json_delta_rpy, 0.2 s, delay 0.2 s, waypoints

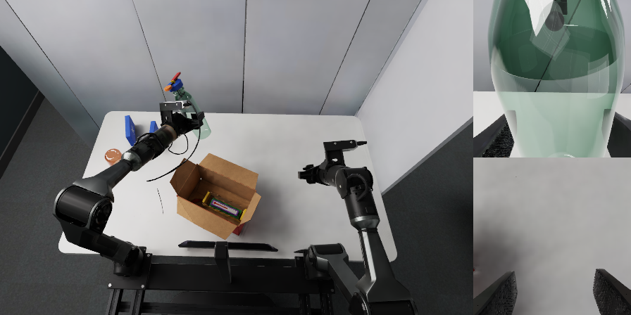R 228 -291 263, 55 3 -83, 7 -100 1, 59. L 441 123 262, 84 -40 -38, -23 -88 42, 66. Camera -158 -40 978, 51 1 -86, 2 -100 0

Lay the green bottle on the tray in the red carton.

{"right": {"position": {"x": -0.1, "y": 0.5, "z": -0.1}, "rotation": {"roll": 0.1, "pitch": -0.1, "yaw": 0.1}}, "left": {"position": {"x": -38.7, "y": -21.5, "z": 28.8}, "rotation": {"roll": -6.4, "pitch": 2.1, "yaw": 0.4}, "grip": 0.26}}
